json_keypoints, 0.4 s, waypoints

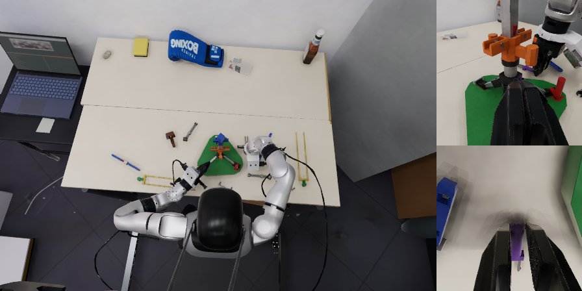R 341 -114 13, 15 4 -99, -13 99 2, 13. L 245 56 123, 75 -65 -10, -65 -76 0, 0. Camera -13 14 1079, 33 1 -94, 6 -100 1
{"right": {"points": [322.8, -118.4, 132.0, 343.6, -130.4, 13.2, 339.3, -97.6, 13.8]}, "left": {"points": [154.3, 134.5, 134.5, 238.1, 48.8, 122.9, 251.2, 63.9, 122.9]}}

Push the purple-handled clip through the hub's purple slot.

{"right": {"points": [324.7, -118.6, 133.4, 345.9, -125.1, 15.0, 343.3, -105.3, 15.2]}, "left": {"points": [154.5, 134.6, 134.6, 238.2, 48.8, 123.0, 251.3, 63.9, 123.0]}}
